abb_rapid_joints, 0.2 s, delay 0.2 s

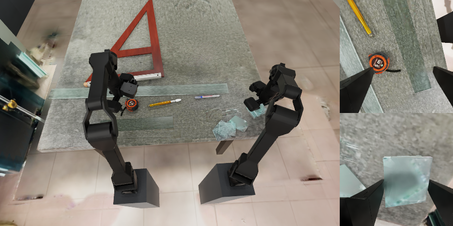R joints -29 115 85 -60 0 -48, 326 -409 47, 0 0 -100, 34 -94 0, 58. L joints 4 107 99 -86 7 114, 334 232 160, -5 -12 -99, -94 33 1, 86. Camera -116 44 848, 48 -1 -88, -6 -100 -2
T_ROB_R: MoveAbsJ [-28.7,114.8,84.6,-59.8,-0.1,-48.5], vmax, fine, tool0;
T_ROB_R: g_MoveTo 57.5;
T_ROB_L: MoveAbsJ [4.3,107.1,99.4,-85.9,7.0,113.6], vmax, fine, tool0;
T_ROB_L: g_MoveTo 85.9;

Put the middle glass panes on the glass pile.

T_ROB_R: MoveAbsJ [-28.6,115.1,83.5,-58.2,0.0,-48.4], vmax, fine, tool0;
T_ROB_R: g_MoveTo 46.4;
T_ROB_L: g_MoveTo 86.0;
